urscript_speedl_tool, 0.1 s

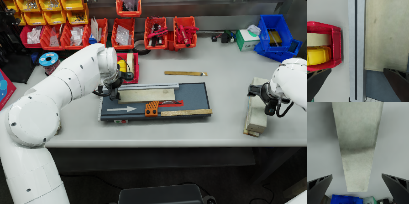R 399 758 546, 14 89 43, -95 1 30, 80. L -186 788 634, 1 93 37, 2 37 -93, 81. Camera 874, -3 82 57, 100 4 0

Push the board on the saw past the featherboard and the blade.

speedl(in_tool([0.000, 0.000, 0.000, 0.00, 0.00, 0.00]), a=5) # right
rq_move(0) # right
speedl(in_tool([0.114, 0.002, 0.007, -0.01, 0.06, 0.05]), a=5) # left
rq_move(1) # left
